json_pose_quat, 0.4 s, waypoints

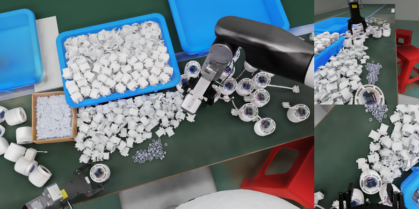R 388 -136 96, -21 23 -95, 70 71 2, 68. L 224 207 72, 30 -85 -42, -94 -33 0, 52. Camera 181 37 952, 24 -5 -97, -22 -97 0
{"right": {"position": [0.388, -0.136, 0.096], "rotation": [0.145, -0.375, -0.913, -0.069], "gripper": 0.068}, "left": {"position": [0.224, 0.207, 0.072], "rotation": [0.310, 0.689, -0.488, 0.438], "gripper": 0.052}}

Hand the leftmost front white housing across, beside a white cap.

{"right": {"position": [0.403, -0.143, 0.088], "rotation": [0.131, -0.319, -0.938, -0.043], "gripper": 0.069}, "left": {"position": [0.212, 0.263, 0.057], "rotation": [0.292, 0.710, -0.457, 0.450], "gripper": 0.011}}
